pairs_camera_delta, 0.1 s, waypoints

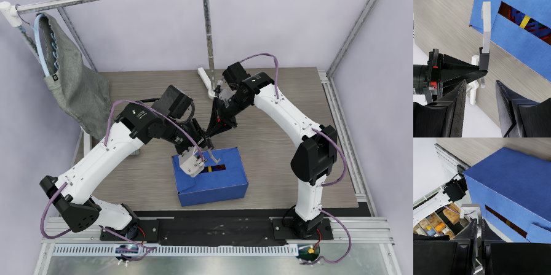R 9 -14 848, -68 49 55, 72 34 60, 5. L -18 6 770, 63 35 70, -70 65 31, 36. Camera 950, -2 -51 -86

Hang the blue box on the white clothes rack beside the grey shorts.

R: position x=+0 y=+0 z=+0 rotation rx=+0.5 ry=-0.4 rz=-0.1 grip=-5 | L: position x=+8 y=+3 z=+11 rotation rx=-0.1 ry=-0.3 rz=+0.0
